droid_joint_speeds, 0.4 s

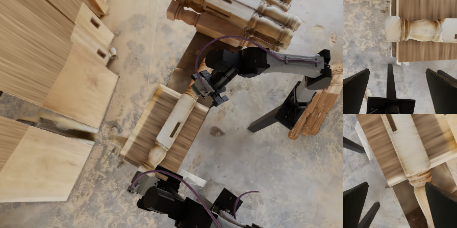R joints 34 106 110 -56 -28 -30, 338 -3 264, 19 70 -68, 96 -27 -1, 87. L joints 13 73 91 -70 8 0, 274 348 298, 61 0 -79, 14 -98 12, 87. Camera 271 290 1239, 12 -17 -98, -80 -60 0

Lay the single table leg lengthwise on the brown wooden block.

done
